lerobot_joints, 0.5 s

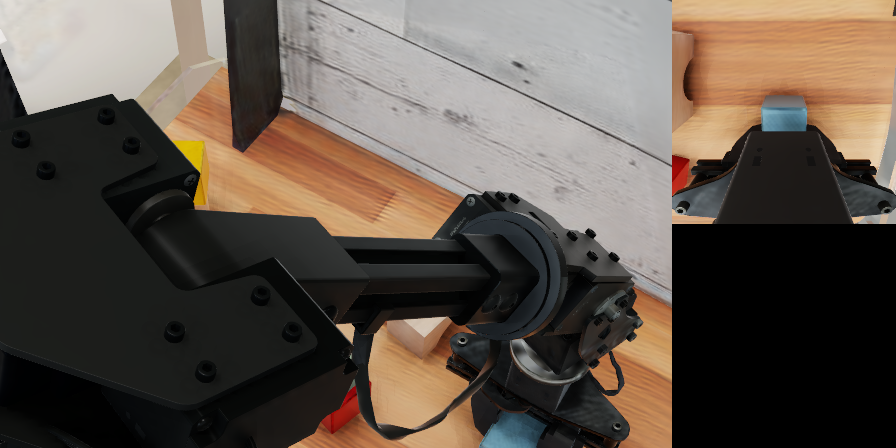R joints -21 22 24 1 46 -21, 287 -118 19, -1 0 -100, -3 -100 1, 28. Camera 16 -159 609, 47 28 -83, 52 -86 0
{"j1.pos": -20.9, "j2.pos": 21.8, "j3.pos": 24.3, "j4.pos": 1.2, "j5.pos": 45.8, "j6.pos": -20.8, "grip.pos": 51}

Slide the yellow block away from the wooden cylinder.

{"j1.pos": -21.1, "j2.pos": 22.3, "j3.pos": 24.4, "j4.pos": 1.1, "j5.pos": 45.3, "j6.pos": -21.5, "grip.pos": 83}
